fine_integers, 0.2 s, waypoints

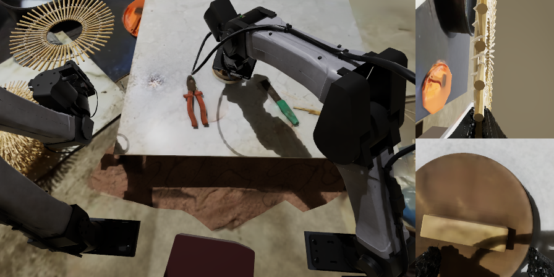R 491 -25 199, 45 -5 -89, -28 -96 -9, 66. L 440 442 258, 89 44 -12, 11 5 99, 6. Camera 59 16 703, 36 5 -93, 6 -100 -3
49065,-2451,19852,-29978,4621,-7293,6599,44046,44222,25786,10197,16506,14611,638

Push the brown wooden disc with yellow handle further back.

49645,-5124,17273,-31051,5709,-6672,6634,44042,44220,25791,10190,16497,14617,0
